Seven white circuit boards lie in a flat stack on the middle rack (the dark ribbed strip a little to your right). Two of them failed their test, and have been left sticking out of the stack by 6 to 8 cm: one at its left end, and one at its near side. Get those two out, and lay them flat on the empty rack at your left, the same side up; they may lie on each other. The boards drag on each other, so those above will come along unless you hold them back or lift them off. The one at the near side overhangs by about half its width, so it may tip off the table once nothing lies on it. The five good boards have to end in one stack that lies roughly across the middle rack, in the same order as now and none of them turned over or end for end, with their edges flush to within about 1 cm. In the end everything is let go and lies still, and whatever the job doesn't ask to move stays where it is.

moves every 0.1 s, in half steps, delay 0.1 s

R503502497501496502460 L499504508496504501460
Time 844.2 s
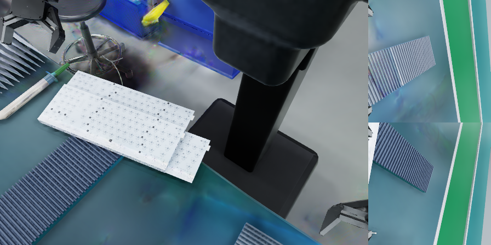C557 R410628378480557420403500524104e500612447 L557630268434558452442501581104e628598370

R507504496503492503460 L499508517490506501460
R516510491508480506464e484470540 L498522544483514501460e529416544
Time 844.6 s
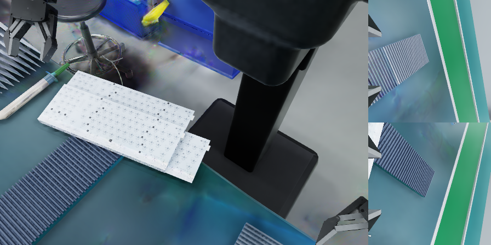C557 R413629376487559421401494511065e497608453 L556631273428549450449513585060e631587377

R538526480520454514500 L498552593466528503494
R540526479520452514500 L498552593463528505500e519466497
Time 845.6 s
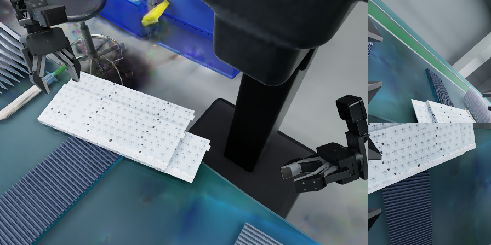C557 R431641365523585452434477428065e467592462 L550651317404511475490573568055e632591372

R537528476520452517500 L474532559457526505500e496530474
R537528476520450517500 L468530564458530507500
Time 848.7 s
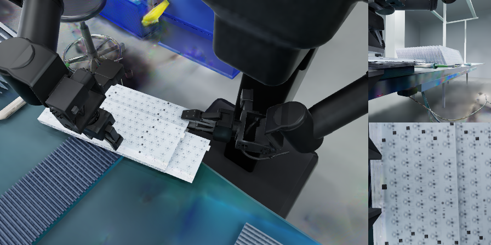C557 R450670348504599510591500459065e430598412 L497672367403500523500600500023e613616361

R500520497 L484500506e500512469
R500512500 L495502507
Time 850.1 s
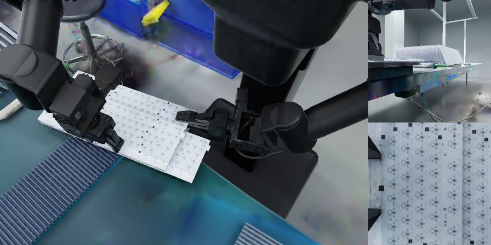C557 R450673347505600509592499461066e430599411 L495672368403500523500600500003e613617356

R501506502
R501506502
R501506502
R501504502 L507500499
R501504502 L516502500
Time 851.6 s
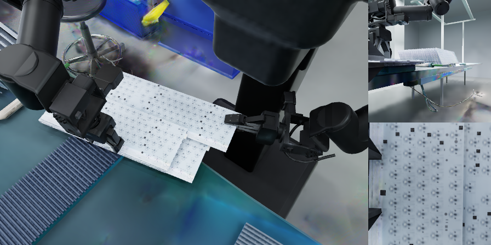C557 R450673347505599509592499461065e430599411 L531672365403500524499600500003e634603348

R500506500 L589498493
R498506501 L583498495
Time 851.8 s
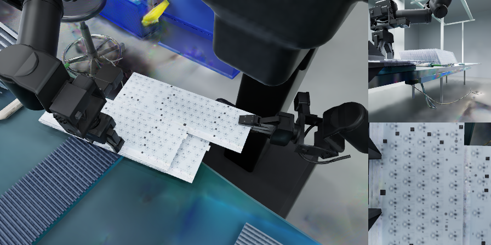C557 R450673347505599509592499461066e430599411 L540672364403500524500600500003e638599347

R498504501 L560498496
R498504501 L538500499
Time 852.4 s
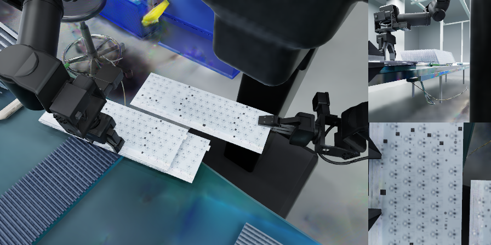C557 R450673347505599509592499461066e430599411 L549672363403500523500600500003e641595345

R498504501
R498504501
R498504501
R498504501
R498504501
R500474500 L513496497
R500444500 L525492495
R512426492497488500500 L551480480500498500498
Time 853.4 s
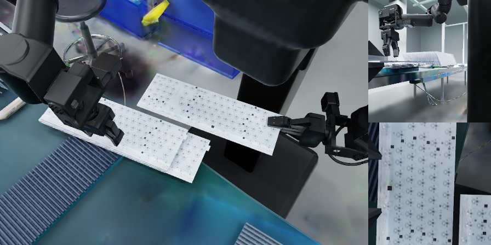C557 R453661347506599510594498467065e428595411 L558668359402500521499600500003e644590343

R541482483490460495500e487486464 L536482406502458499498
R548496483492460494500e489490457 L511490393500448500498
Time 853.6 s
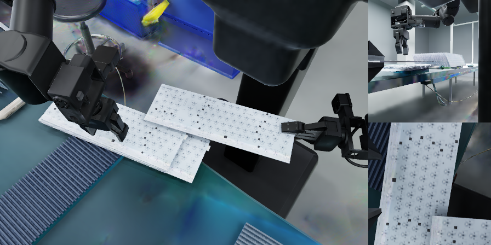C557 R458659346507599507598494481065e427594407 L562666349400500506500600500003e646586343

R545496482492458496500 L497496395499446498498
R547498481492458494500 L490498401500446500498
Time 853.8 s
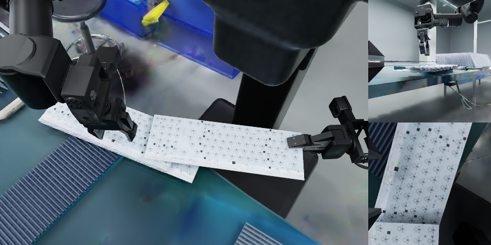C557 R464659344508600505600492499065e427595402 L562666336402500482500600500003e645585349

R548500483492460494500 L486498407500446500498
R547500481493460495500e503498451 L483500418498446501498
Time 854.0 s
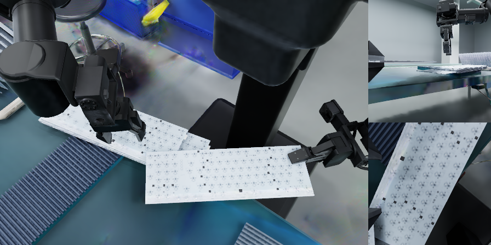C557 R467659343509599504599490510065e427595399 L561666328405501468501600501003e644586353

R548500483492460494500e503496448 L481500425498446501498
R544498481492458494500 L476504434498446501498
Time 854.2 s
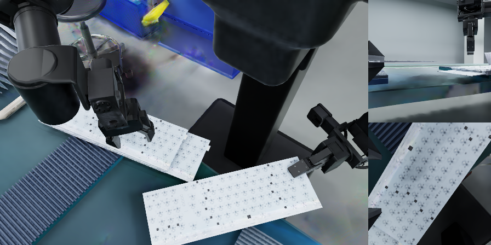C557 R473659341512599503595488528065e428596393 L559667319416501446501600500003e639589362

R547498484492458494500 L474504438498448501498
R548500483493460495500 L472504445500448503498e443536554
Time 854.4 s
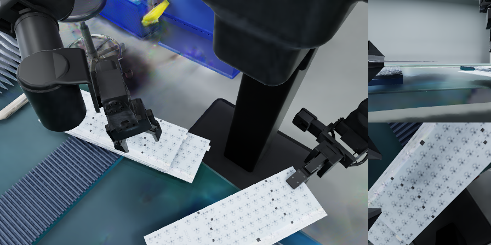C557 R477659340513599503591487539065e430597389 L558667315424501435501600500003e635591367

R548500483492462494500e495470444 L469504448500448503498e440540543
R547496481492458494500 L464504455500452503498
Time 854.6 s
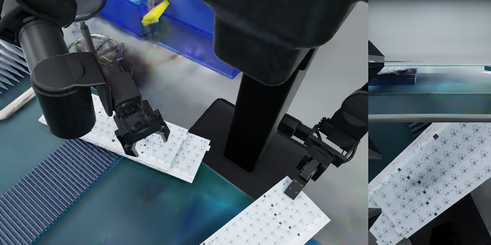C557 R482660339516599503585485551065e430595384 L556668309438501421501600500003e629595372

R543492479490458495500 L465502456500454503498
R545502482490458495500 L472514464500464503498
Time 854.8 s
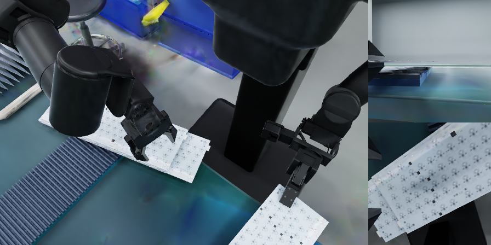C557 R487660336518598503576484563065e430592379 L553669305452501412501600500003e621599377

R547508484490458495500 L475526471498474501498e456550485
R535530491495470497500e505486469 L486528483498488501498e486542462
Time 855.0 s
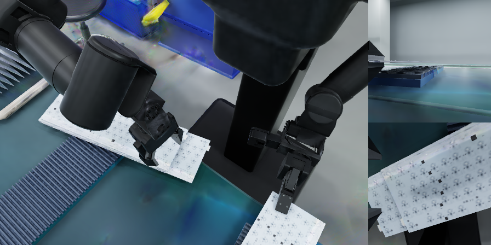C557 R491661335520598502566485574065e430590374 L552672302463501407501600501003e617603377

R520550496497484500500e500486482 L479522494
R504536505498492501500 L489512499
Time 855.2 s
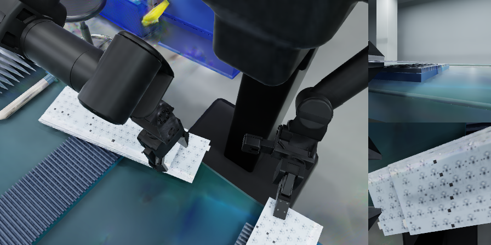C557 R494666334520598502561486578065e431589372 L551674301463500407500600500003e616606375

R501510504 L493502498
L494498500
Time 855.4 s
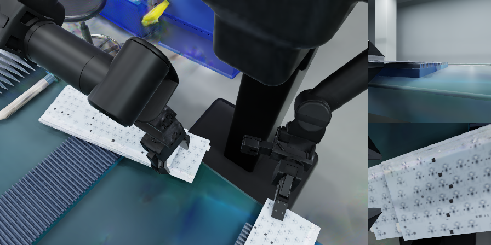C557 R494668334520598503560486579065e431589372 L550675301462500407500600500003e615606374

L496498501
L496498501
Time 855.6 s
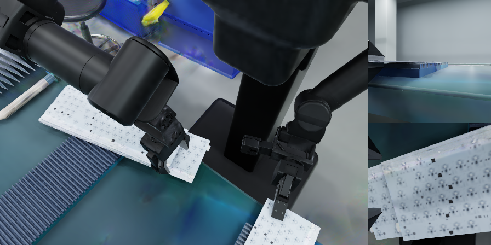C557 R494667334520598503560486579065e430589372 L550675301462500407500600500003e615606374

L497498500e504504492
Le504504492
hold
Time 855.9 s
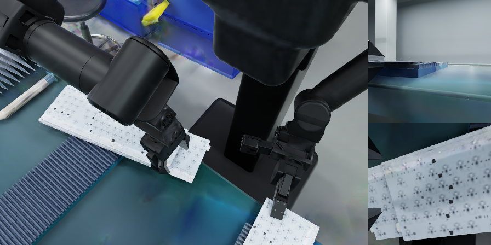C557 R494667334520598502560486579065e430589372 L550675301462500407500600500003e616607373

hold
hold
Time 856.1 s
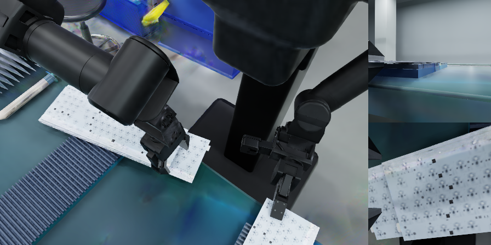C557 R494667334520598502560486579065e430589372 L550674301462500407500600500003e616607373

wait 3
R500500503500500500516 L500502500500500500516
R501500504500500500516 L499502498500500500516
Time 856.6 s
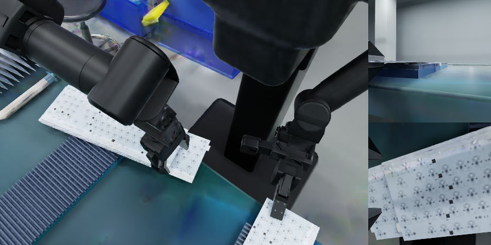C557 R494667334520598502560486579068e430589372 L550674301462499407500600500004e616607373

R501500504500500500512 L505504512502504499513
Re490468485 L514504525502506499500e532496470
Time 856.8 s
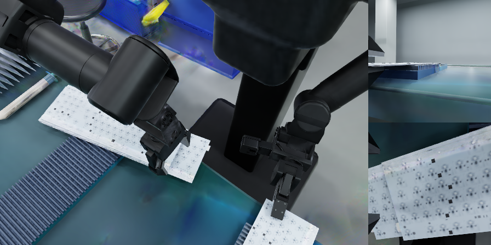C557 R494667335520598502560486579080e430588372 L550674301462499408500600499016e617607372

Re487460479 L527504556502518499500e554482462
R489502496 L526502577502530499500
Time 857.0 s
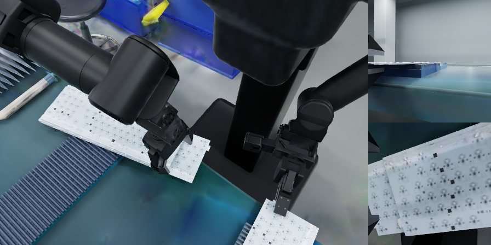C557 R494667335520598502560486579080e429586371 L552674306457498410499600499017e621605369

R495502497 L511506575503546497500
Re494472484 L487504561503556497500
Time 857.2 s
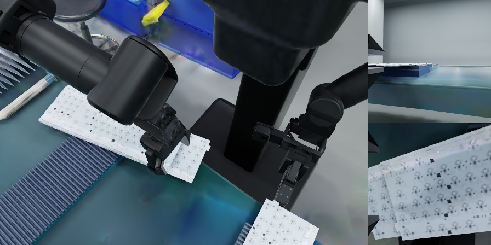C557 R494667335520598502560486579080e429584370 L553674314444499417500600500017e627603365

Re492462481 L475502548502560499500
R493500498 L471500549502562499500
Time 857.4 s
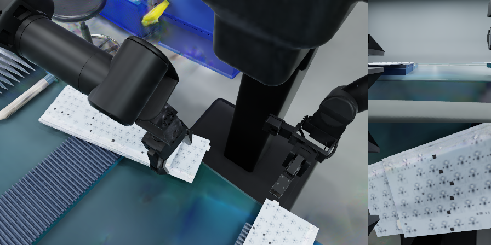C557 R494667335520598502560486579080e428582369 L551674319428500431500600500017e633601358

L471498543500562500500
L470498542500562500500
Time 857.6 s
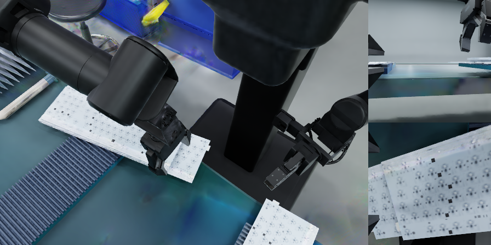C557 R494667335520598502560486579080e428581368 L548674323414500449500600500017e636600349

Re496472485 L470498542500560500500
Re496470485 L470498542500560500500
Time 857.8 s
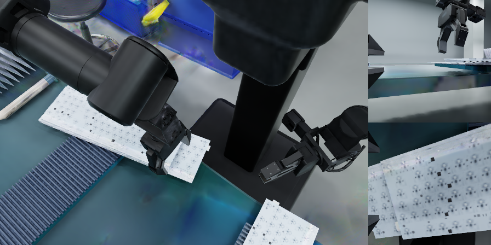C557 R495667335521598502560485579080e428579367 L545673328405500469500600500017e638599340

R494500500 L468498543500562500500
L467498541500562500500
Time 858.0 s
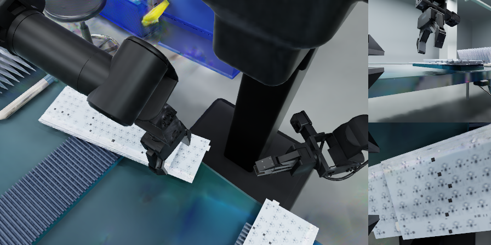C557 R494667335520598502560486579080e428578367 L542673333400500490500600500017e639599332

L444500542500556500500
L421502543498552501500
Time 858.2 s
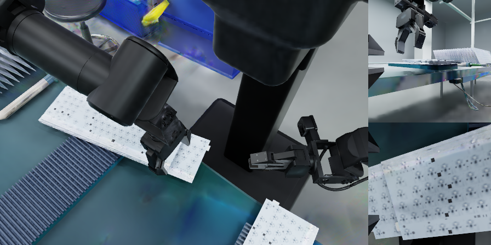C557 R494667335520598502560486579080e428578367 L537674338401501511501600501017e637601325

L403502538498538501500
Re499484490 L398504529498526501500
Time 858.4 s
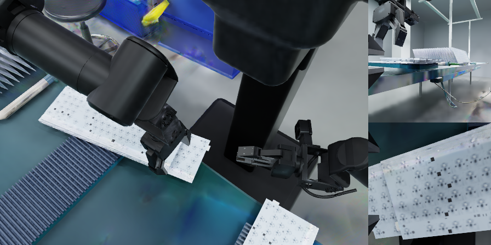C557 R494667335520598502560486579080e428577366 L525674343404501528501600500017e631607321

Re499484490 L411502528500514503500
L424502522
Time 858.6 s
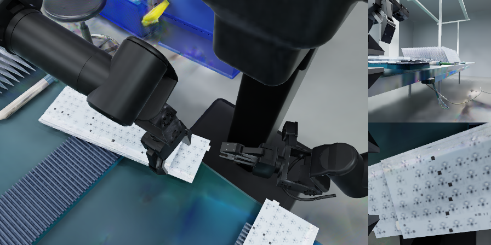C557 R494667335520598502560486579080e428576366 L518674345405500532500600500017e627610321

L437502522
L443502520
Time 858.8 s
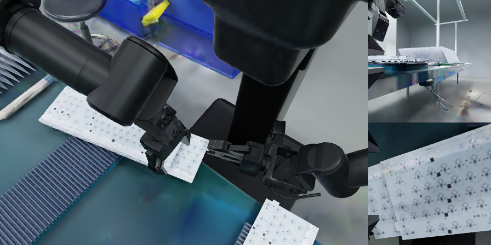C557 R494667335520598502560486579080e427575366 L510674347405500532499600500017e623614323

L461502512
L475502511
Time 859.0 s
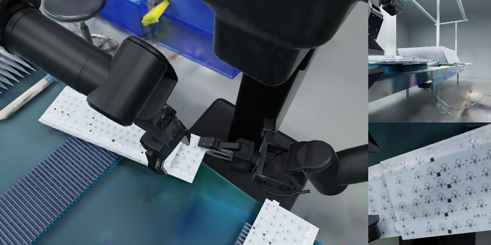C557 R494667335520598502560486579080e427575365 L507674348405499532499600500017e621615323

L491504505
L498504504
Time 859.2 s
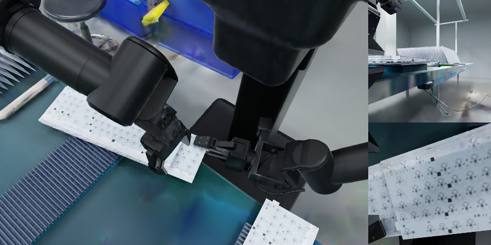C557 R494667335520598502560486579080e427575365 L506674349405499532499600500017e620616324

L501506502
L501504502
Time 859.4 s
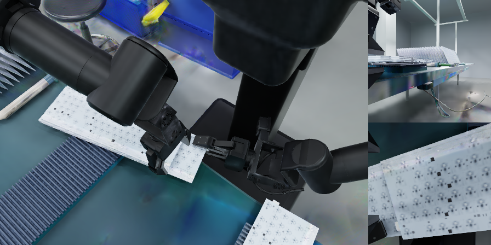C557 R494667335520598502560486579080e427575365 L506674349405499532499600500017e620616324

hold
hold
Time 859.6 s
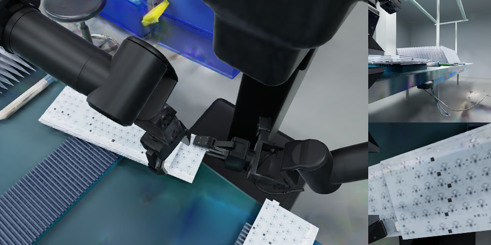C557 R494667335520598502560486579080e427575365 L506674349405499532499600500017e620616324

R500498497 L501502502502500499483
R499494496 L500502500502500499483
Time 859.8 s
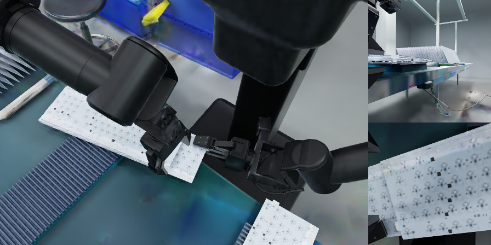C557 R494667335520598502560486579080e428575365 L506674349405500532500600500010e620616324

R499496496 L498490501499500496491
R497498497 L496478501499500493500
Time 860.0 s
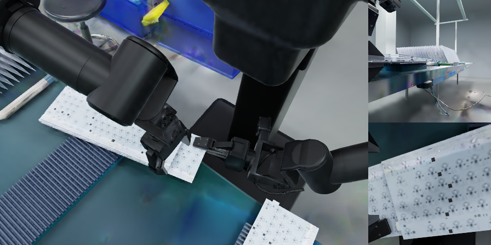C557 R494667335520598502560486579080e428575365 L506674349405501532501600500003e621616324

L494456502501500489500
L493440504501500483500
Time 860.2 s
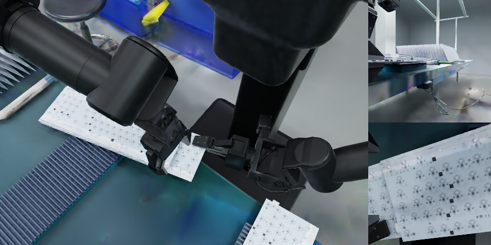C557 R494667335520598502560486579080e428575365 L505670349405505532505600500003e623614323

R496500501 L495442504501500486498
R495498504 L497452503501500492498
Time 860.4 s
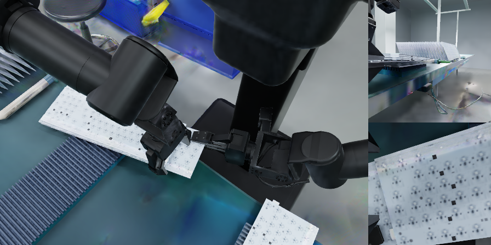C557 R494667335520598502560486579080e427575365 L505665349406511532512599500003e626611322

R495500507 L509474498
R494502508 L519488494
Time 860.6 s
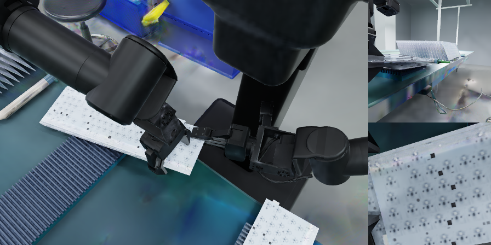C557 R494667335520598502560486579080e427575366 L505663349406513532514599499003e628610321

R494506505 L541494483
R492508506e498496501 L557494475
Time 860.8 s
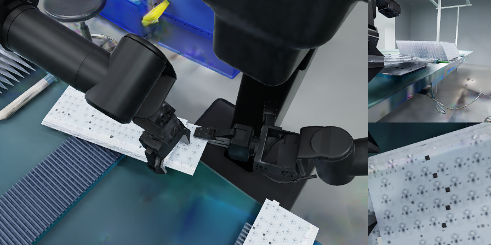C557 R493667335520598502560486579080e427574366 L509662348406513532514599500003e630607319

R495512507 L580494464
R492516506 L594496457
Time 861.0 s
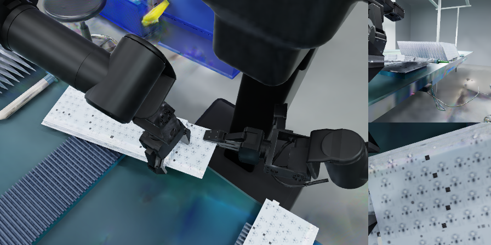C557 R493668336521598502560486579080e427574366 L516662345406513532513599500003e634602316

R495518504 L605498453
R494520505 L606498455
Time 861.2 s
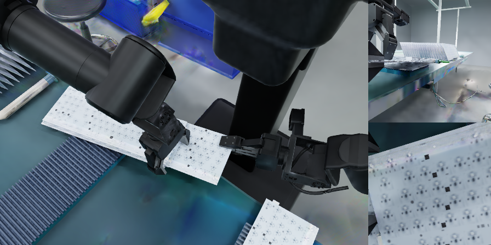C557 R493669335521598501560486579081e427575366 L527662340406512532513599500003e638595312

R494520505 L607500453
R494520508 L607500453
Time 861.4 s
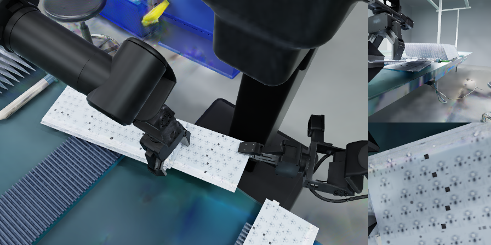C557 R493670335520598501560486579082e427575366 L540662335406512532513599500003e641586306

R495518507 L606500455
R495518507 L607500456
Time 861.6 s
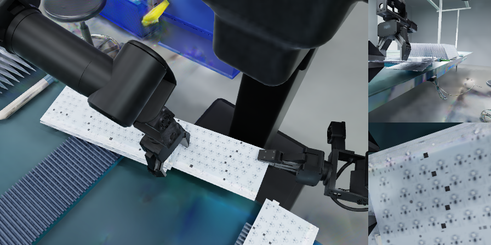C557 R493672335520598501560487579082e427576366 L548662331406512532513599500003e641581303

R497518505 L607500456
R498518504 L609502455
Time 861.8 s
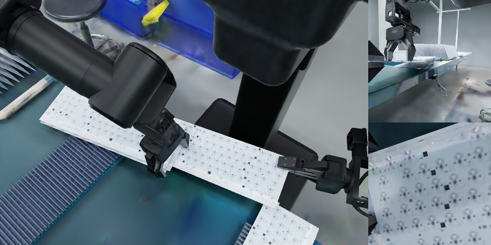C557 R493673335520598501560487579081e428577366 L561661325406512532512599500003e641575298

R498518504 L606502457
R498516504 L601502459
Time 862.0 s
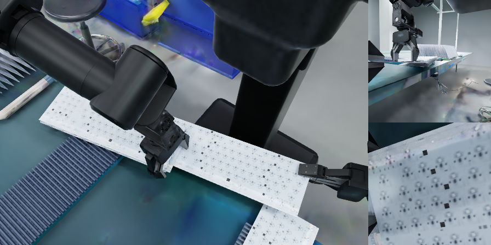C557 R493674335520598502560487579081e428577366 L569661322406512532512599500003e641572296

R498514504 L584500466
R498512504 L569502473
